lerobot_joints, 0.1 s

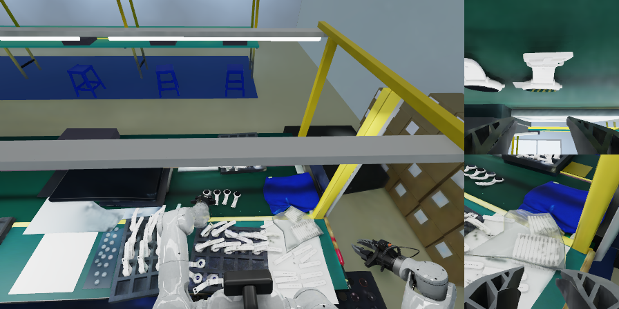R joints -146 -46 170 -101 33 26 78, 257 -511 273, 72 39 -57, 49 -87 3, 32. L joints -8 -82 78 -68 18 27 -9, 672 184 58, 85 -2 -53, 2 100 -1, 40. Camera -82 51 1178, 71 -3 -71, -3 -100 1
{"right_j1.pos": -146.2, "right_j2.pos": -45.7, "right_j3.pos": 170.2, "right_j4.pos": -100.8, "right_j5.pos": 33.3, "right_j6.pos": 25.6, "right_j7.pos": 78.1, "right_grip.pos": 40, "left_j1.pos": -7.7, "left_j2.pos": -82.4, "left_j3.pos": 77.8, "left_j4.pos": -67.7, "left_j5.pos": 18.1, "left_j6.pos": 27.0, "left_j7.pos": -8.8, "left_grip.pos": 51}

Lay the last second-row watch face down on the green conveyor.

{"right_j1.pos": -146.2, "right_j2.pos": -45.7, "right_j3.pos": 170.2, "right_j4.pos": -100.8, "right_j5.pos": 33.3, "right_j6.pos": 25.6, "right_j7.pos": 78.1, "right_grip.pos": 40, "left_j1.pos": -8.9, "left_j2.pos": -82.3, "left_j3.pos": 78.0, "left_j4.pos": -69.1, "left_j5.pos": 18.1, "left_j6.pos": 27.2, "left_j7.pos": -9.0, "left_grip.pos": 51}
